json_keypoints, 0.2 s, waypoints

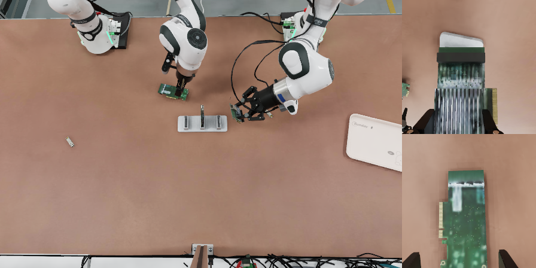R 296 -93 77, -6 -26 -96, -97 26 -1, 79. L 458 159 162, 7 -70 -71, 98 19 -10, 49. Camera 862 25 1042, -33 -2 -94, 0 100 -2
{"right": {"points": [303.7, -62.3, 192.7, 344.2, -106.1, 77.3, 248.1, -80.7, 76.7]}, "left": {"points": [449.6, 243.1, 247.7, 491.6, 165.7, 159.1, 423.7, 152.5, 165.7]}}

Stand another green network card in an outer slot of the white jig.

{"right": {"points": [304.6, -65.1, 193.8, 345.5, -107.5, 77.9, 249.1, -82.0, 77.5]}, "left": {"points": [451.9, 205.8, 237.7, 468.8, 117.4, 156.9, 439.3, 114.4, 159.5]}}
